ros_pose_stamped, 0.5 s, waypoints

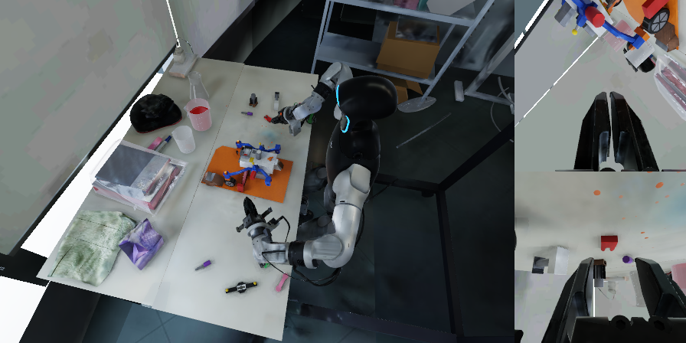R 256 -286 43, 57 -38 -73, 58 81 3, 36. L 293 175 147, 47 -88 -9, 60 39 -70, 0. Camera 200 532 902, 9 -53 -85, -99 -16 0
right_pose: {position: {x: 0.2562, y: -0.2862, z: 0.0430}, orientation: {x: 0.288, y: 0.884, z: -0.100, w: 0.354}}
right_gripper: {position: 0.0361}
left_pose: {position: {x: 0.2933, y: 0.1745, z: 0.1469}, orientation: {x: 0.110, y: 0.729, z: -0.543, w: 0.401}}
left_gripper: {position: 0.0000}

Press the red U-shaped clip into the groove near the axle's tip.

right_pose: {position: {x: 0.2539, y: -0.2934, z: 0.0419}, orientation: {x: 0.279, y: 0.881, z: -0.117, w: 0.363}}
right_gripper: {position: 0.0374}
left_pose: {position: {x: 0.2935, y: 0.1748, z: 0.1472}, orientation: {x: 0.109, y: 0.729, z: -0.544, w: 0.402}}
